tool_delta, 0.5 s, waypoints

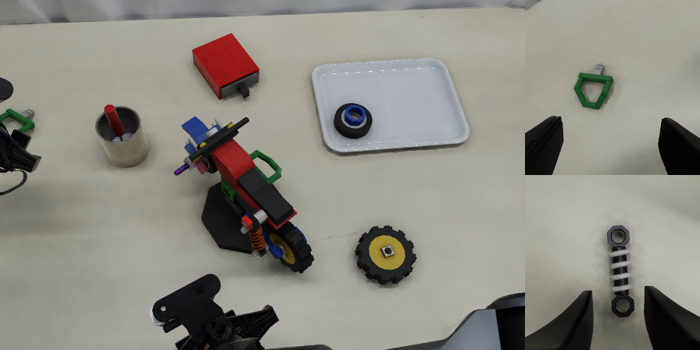R -48 688 124, -22 91 35, 85 0 52, 34. L -350 594 384, -9 77 63, 89 35 -31, 70. Camera 737, 3 88 47, 100 -4 0

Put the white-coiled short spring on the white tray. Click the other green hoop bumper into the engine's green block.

R504500498500501502501 L482469552471495495501
